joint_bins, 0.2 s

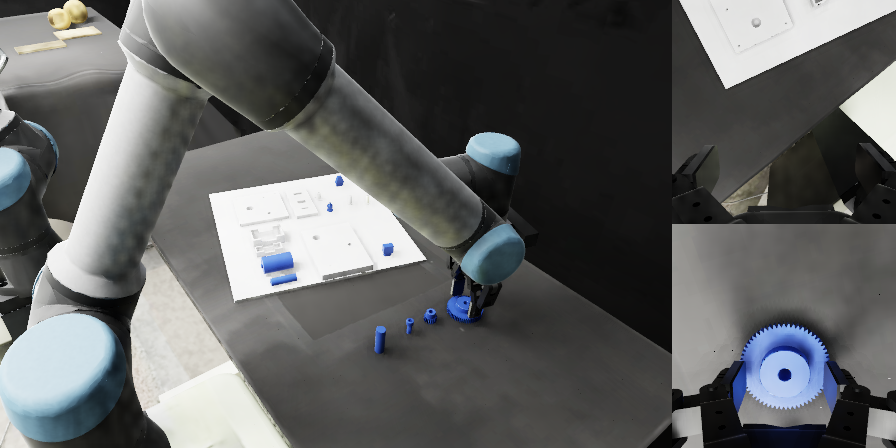R joints -197 -61 105 -135 -90 1, 599 -299 31, 0 0 -100, -31 -95 0, 50. L joints -204 -116 116 -90 -91 19, 331 247 315, -1 -1 -100, -67 -74 1, 85. Camera 19 -702 660, 49 66 -57, 81 -59 0

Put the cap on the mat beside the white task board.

128 125 127 132 128 128 150 128 128 128 128 128 128 255
